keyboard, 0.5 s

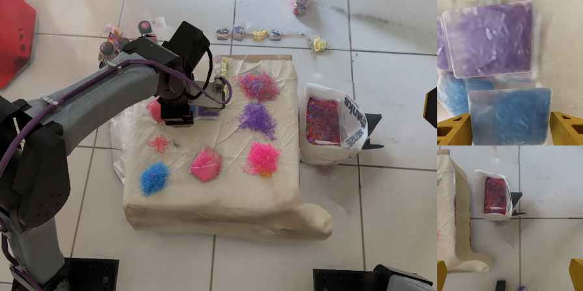R 357 424 194, 3 89 45, 100 0 -6, 93. L -84 677 315, 7 98 16, 2 16 -99, 55. Camera 716, -1 95 31, 100 1 0

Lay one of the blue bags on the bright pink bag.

L> d8 r26 s66 k6 e2 l1 x3
